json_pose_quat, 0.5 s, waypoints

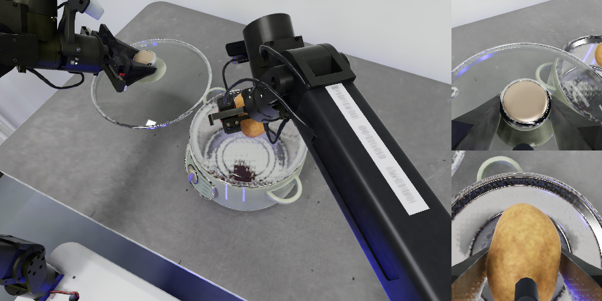R 408 60 187, 38 34 -86, 66 -75 0, 59. L 391 271 244, 71 -44 -55, -52 -85 1, 45. Camera 86 -41 606, 47 22 -85, 43 -90 0
{"right": {"position": [0.408, 0.060, 0.187], "rotation": [0.092, -0.902, -0.343, -0.248], "gripper": 0.059}, "left": {"position": [0.391, 0.271, 0.244], "rotation": [0.131, 0.848, -0.236, 0.455], "gripper": 0.045}}

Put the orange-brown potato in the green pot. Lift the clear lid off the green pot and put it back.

{"right": {"position": [0.418, 0.069, 0.136], "gripper": 0.019}, "left": {"rotation": [0.131, 0.850, -0.234, 0.454], "gripper": 0.000}}
